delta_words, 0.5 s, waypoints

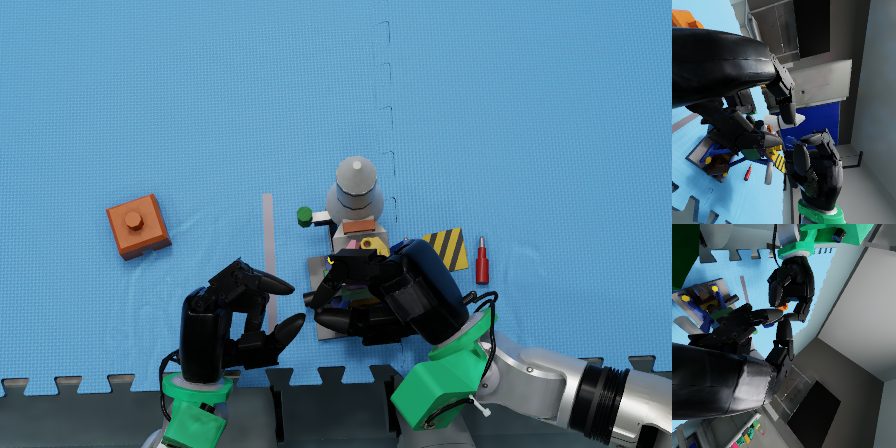R -15 836 175, -93 36 -9, -30 -60 74, 4, tips -1 77 130, -1 90 129, -43 38 56. L -41 858 183, 95 -12 30, 31 56 -77, 23, tips 11 -72 132, 9 -98 133, -37 -38 67. Camera 1040, 0 96 29, 100 0 0

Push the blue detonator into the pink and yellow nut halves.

R right 1 up 12 tipaway 18 ccw 5 tipright 5 close 4t500500500i500500500m500500500 L left 39 up 5 away 9 tipnear 14 cw 12 tipleft 7 open 10t500501500i500499500m500500500
